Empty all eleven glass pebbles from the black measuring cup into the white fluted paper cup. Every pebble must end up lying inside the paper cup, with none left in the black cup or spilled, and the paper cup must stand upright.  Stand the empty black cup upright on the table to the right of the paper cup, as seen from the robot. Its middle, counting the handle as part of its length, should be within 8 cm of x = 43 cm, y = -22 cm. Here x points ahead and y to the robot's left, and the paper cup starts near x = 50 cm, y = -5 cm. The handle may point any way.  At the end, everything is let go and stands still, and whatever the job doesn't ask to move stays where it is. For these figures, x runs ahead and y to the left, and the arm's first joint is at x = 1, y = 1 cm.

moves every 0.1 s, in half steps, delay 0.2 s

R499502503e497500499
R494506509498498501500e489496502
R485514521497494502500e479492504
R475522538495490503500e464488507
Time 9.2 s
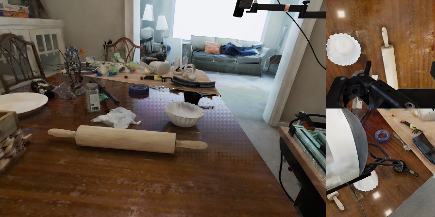C523 R540491366488599491477488403087e665416346

R465532556492486505500e446484509
R457542573490484507500e431482511
R451550589488482508500e417480516
R449556605489480509500e405480523
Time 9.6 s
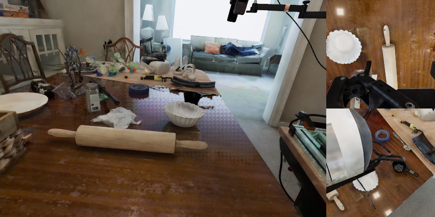C523 R537495371487598488483486403087e660415347

R448564622490480511500e395482530
R451572637492478513500e388486537
R458580652494480513500e384492542
R468588664500480514500e382498550
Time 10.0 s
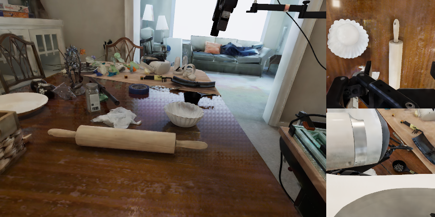C523 R532505387484597482493481402087e649413351

R480596675503480515500e384504556
R496600681506480513500e386512563
R513604685508482512500e392518568
R527606685511482510500e397524572
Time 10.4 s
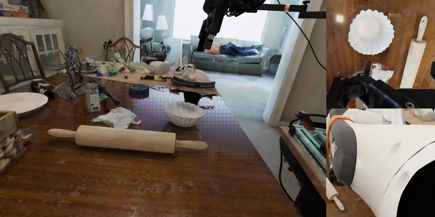C523 R531520410480596481504481402087e634413357

R541608681513484508500e405530574
R554606675516484506500e414534573
R562600665518486505500e423536572
R568592652518486502500e432538568
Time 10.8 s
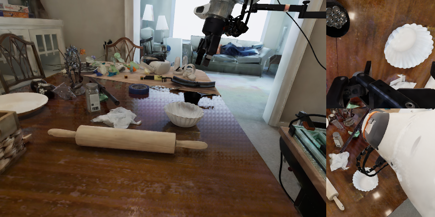C523 R539537436478596485512487401087e622416367

R568582634517486501500e442538561
R565570618514488500500e451536556
R555556600512490500500e460532548
R543542581510492501500e470526539
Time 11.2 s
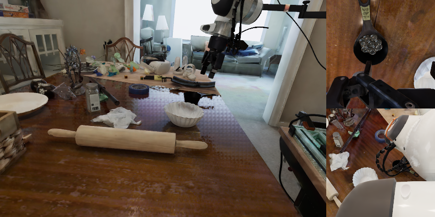C523 R551551455480597491518495402087e614420375

R527526559508494502500e480520528
R509510539507496503500e487512516
R499500527505496504500
R491494520
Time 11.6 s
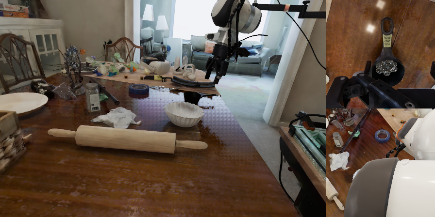C523 R558557463481598494521498402087e610423379

R492492517
R494494516
R494494516
R495496515
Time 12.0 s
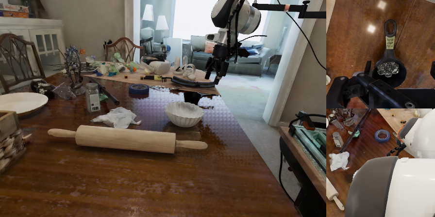C523 R558557464481598494522499402087e609424380

R498498511
R500500507
hold
hold
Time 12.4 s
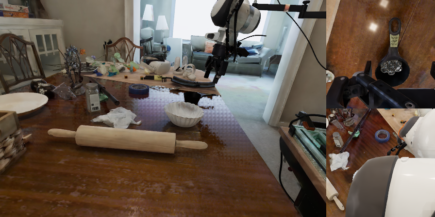C523 R557556465479598495522500402087e609424380

hold
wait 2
R506522501
R509546503500496500500
R512566504499494498478
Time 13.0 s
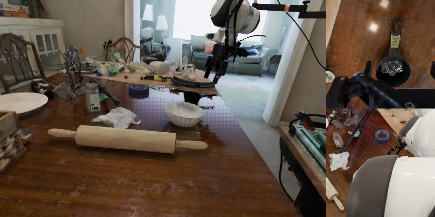C523 R557556466479598495522500402087e608425381

R512574504499494498478
R505562504499496498480
R498552504500498500473
R492540503500498500483
